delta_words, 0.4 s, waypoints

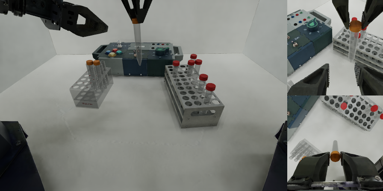R -18 58 388, 2 100 -2, 57 -3 -82, 20. L -103 70 354, 71 40 58, 62 2 -78, 32. Camera 313, -1 60 80, 100 2 0

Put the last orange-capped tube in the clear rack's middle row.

R left 23 up 10 away 7 tipaway 1 ccw 2 tipleft 1 close 13 L right 7 down 7 away 7 tipnear 1 ccw 1 open 1
